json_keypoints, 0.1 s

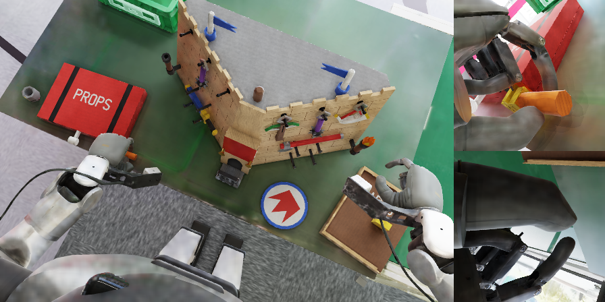R 439 -316 205, 9 20 -98, 98 -20 5, 26, tips 97 98 121, 80 152 119, 44 105 59, 26 112 67, 5 111 69. L 291 309 17, -1 17 -99, -100 -4 0, 16, tips 46 -109 135, 37 -146 128, 12 -108 69, -7 -113 76, -29 -111 74. Camera 183 -33 974, 22 9 -97, 36 -93 0
{"right": {"points": [427.4, -340.5, 322.2, 416.0, -311.8, 203.9, 461.4, -321.1, 206.4], "thumb": [96.9, 98.2, 120.8], "index": [79.9, 152.3, 119.2], "middle": [44.2, 104.8, 59.5], "ring": [25.9, 111.9, 67.1], "little": [4.9, 111.4, 69.4]}, "left": {"points": [292.4, 288.4, 135.7, 273.3, 308.0, 17.5, 309.0, 309.5, 17.4], "thumb": [46.2, -108.8, 135.0], "index": [37.1, -146.2, 128.4], "middle": [11.9, -107.9, 69.2], "ring": [-7.1, -113.0, 75.6], "little": [-28.9, -110.6, 74.2]}}

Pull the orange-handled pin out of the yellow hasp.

{"right": {"points": [402.5, -362.4, 280.2, 383.0, -340.0, 160.9, 435.5, -351.4, 162.3], "thumb": [96.9, 97.4, 120.9], "index": [80.1, 153.6, 119.3]}, "left": {"points": [292.4, 288.3, 135.7, 276.2, 308.1, 17.5, 306.0, 309.3, 17.4], "thumb": [46.2, -108.5, 135.1], "index": [37.2, -146.5, 128.5]}}
